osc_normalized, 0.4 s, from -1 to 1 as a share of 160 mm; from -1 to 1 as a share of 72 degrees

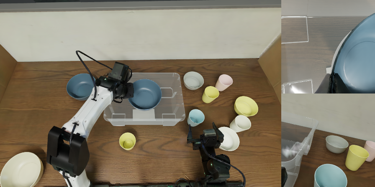R 245 -255 182, 100 -1 -8, 1 -97 23, 93. L 429 67 161, 39 -24 -89, -9 -97 22, 4. Camera 21 20 883, 49 -2 -87, -3 -100 1

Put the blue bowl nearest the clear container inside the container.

[0.000, 0.000, 0.000, 0.000, 0.000, 0.000, -1.00, -0.001, -0.021, -0.135, -0.004, 0.000, -0.001, 1.00]
